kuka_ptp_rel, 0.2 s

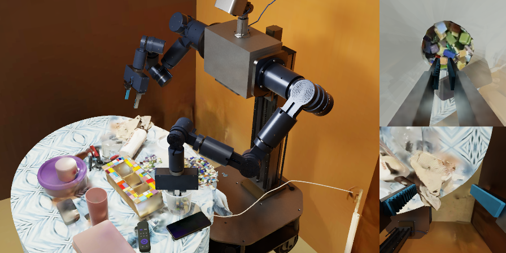R joints 121 -66 60 132 35 -129 -130, 307 -433 130, 28 -1 -96, -1 -100 1, 91. L joints -127 -96 140 -79 -25 108 71, 455 215 47, -1 0 -100, -83 56 0, 12. Camera 1127 1303 1279, -46 -69 -56, -83 56 0

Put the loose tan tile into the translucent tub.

L: PTP_REL {A1 -0.04, A2 -0.27, A3 0.10, A4 0.42, A5 0.05, A6 -0.14, A7 -0.08}
L: GRIP(0.0)
